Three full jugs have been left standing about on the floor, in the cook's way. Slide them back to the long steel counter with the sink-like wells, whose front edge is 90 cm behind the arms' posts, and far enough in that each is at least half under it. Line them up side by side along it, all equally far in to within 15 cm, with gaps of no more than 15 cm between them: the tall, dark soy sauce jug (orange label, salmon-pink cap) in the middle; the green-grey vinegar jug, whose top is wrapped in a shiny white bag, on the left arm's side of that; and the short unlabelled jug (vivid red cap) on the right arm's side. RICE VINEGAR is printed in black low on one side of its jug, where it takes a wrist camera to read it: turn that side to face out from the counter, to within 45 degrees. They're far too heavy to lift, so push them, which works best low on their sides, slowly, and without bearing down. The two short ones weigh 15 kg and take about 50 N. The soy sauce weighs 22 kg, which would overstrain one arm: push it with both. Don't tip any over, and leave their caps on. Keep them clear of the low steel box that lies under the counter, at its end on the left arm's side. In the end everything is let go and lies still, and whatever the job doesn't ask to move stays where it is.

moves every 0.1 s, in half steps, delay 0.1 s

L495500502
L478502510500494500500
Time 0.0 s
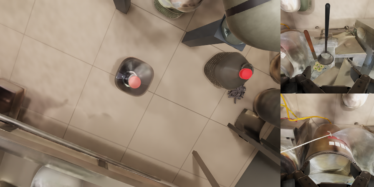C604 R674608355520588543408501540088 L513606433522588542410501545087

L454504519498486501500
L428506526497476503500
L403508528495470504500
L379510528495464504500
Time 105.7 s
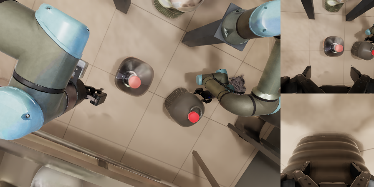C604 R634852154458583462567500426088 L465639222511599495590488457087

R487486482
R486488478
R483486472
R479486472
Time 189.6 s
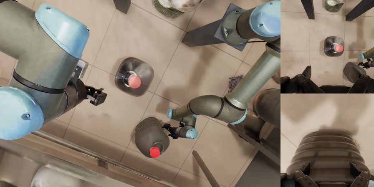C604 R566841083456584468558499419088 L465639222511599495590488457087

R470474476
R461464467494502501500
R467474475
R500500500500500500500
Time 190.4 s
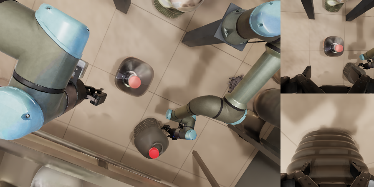C604 R566840083456584468558499419087 L465639222511599495590488457087

R505514506498502501500
R509526509
R509534511496502502500
R509534509
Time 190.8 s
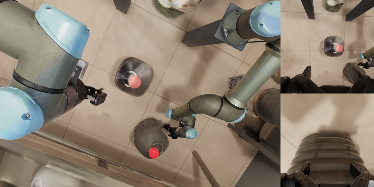C604 R567844084456583467557498418087 L465639222511599495590488457087

R506536508
R502536505
R502538505
R502532505
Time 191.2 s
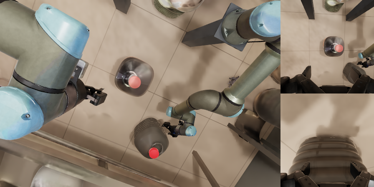C604 R568850084455583466557498418087 L465639222511599495590488457087

R493520499
R483510492
R478494486
R480486485
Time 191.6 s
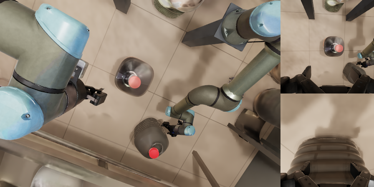C604 R566852083455583466557498418087 L465639222511599495590488457087

R485484487
R488484488
R493486490
R490482487
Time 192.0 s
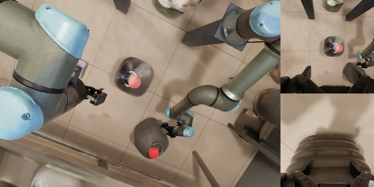C604 R564851082456583467557498418088 L465639222511599495590488457087

R489482485
R486480484
R484480483
R483478481
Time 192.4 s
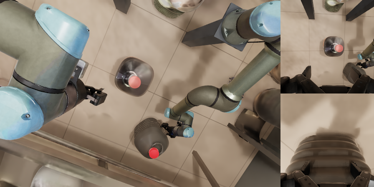C604 R564851082456584468557499418088 L465639222511599495590488457087

R480476480
R480476480494500501500
R479476479494500501500
R479474479
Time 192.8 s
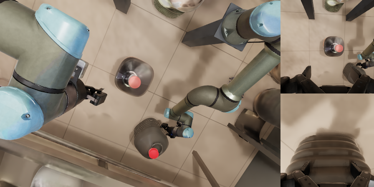C604 R564850082457584468558498418088 L465639222511599495590488457087

R476470476
R476474476
R469468470494502501500
R472474471
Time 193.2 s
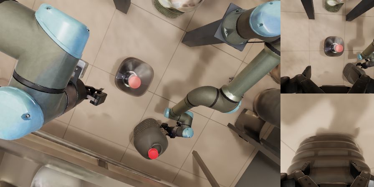C604 R563850082457584467558498418088 L465639222511599495590488457087

R500500500500500500500
R500500500
R510510513
R510510513
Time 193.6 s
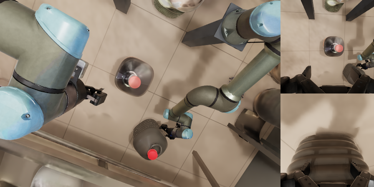C604 R563850081457584468558498418087 L465639222511599495590488457087

hold
hold
R493486490496504502500
R486474480495506502500
